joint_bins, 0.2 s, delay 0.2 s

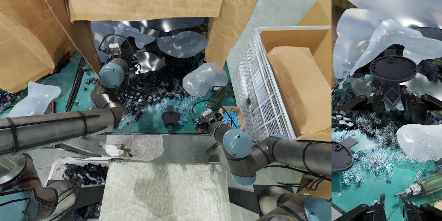R joints 116 -78 148 -195 -97 169, 369 -187 56, 57 13 -81, 50 -84 22, 29. L joints 42 -67 114 -175 -47 -222, 655 207 177, 81 10 -58, 14 -99 2, 32. Camera 102 -32 742, 42 5 -91, 2 -100 -4

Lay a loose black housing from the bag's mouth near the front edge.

132 137 132 108 126 145 83 128 128 128 128 128 128 0
